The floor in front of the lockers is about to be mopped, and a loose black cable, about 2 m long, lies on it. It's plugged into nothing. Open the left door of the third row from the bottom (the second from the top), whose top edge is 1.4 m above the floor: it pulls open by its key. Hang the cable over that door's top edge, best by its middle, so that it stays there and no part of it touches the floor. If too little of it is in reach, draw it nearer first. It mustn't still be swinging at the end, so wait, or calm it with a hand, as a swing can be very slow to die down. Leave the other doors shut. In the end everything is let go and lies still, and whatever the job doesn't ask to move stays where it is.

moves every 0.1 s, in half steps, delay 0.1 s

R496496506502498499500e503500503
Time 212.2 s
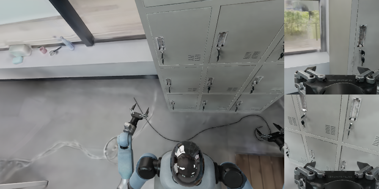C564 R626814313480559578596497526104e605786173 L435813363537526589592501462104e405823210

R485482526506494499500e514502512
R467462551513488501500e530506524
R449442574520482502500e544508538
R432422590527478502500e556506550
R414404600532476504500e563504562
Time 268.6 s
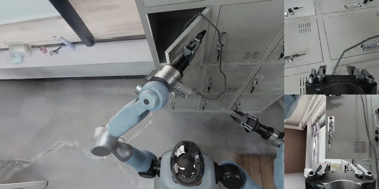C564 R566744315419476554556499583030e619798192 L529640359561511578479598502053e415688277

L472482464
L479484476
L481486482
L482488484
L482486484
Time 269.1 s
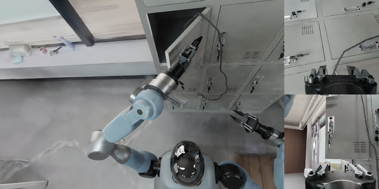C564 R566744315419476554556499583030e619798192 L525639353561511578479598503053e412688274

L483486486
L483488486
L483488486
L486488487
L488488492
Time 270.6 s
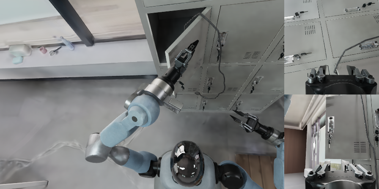C564 R566744315419476554556499583030e619798192 L522637349561510579480598503053e410689271

hold
hold
hold
hold
hold
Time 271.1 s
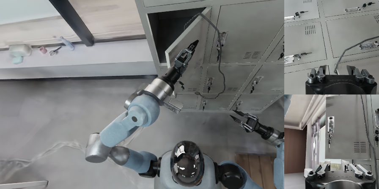C564 R566744315419476554556499583030e619798192 L522637349561510579480598503053e410689271

hold
hold
hold
hold
hold
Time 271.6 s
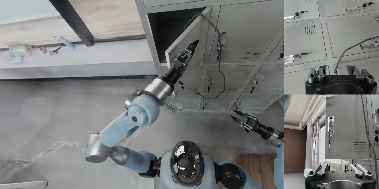C564 R566744315419476554556499583030e619798192 L522637349561510579480598503053e410689271

hold
hold
hold
hold
hold
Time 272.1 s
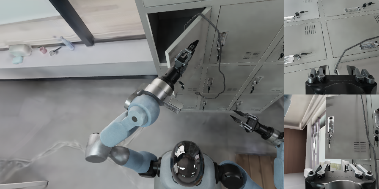C564 R566744315419476554556499583030e619798192 L522637349561510579480598503053e410689271

done
